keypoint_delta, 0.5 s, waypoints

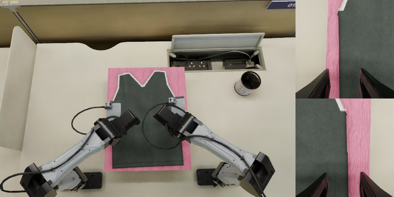R 127 974 233, 9 90 43, 99 -13 7, 40. L -143 970 214, -14 89 42, 99 12 8, 40. Camera 1126, 0 95 31, 100 0 0

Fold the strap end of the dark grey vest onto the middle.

R503529488503504495511500495 L495529488498504497489499498
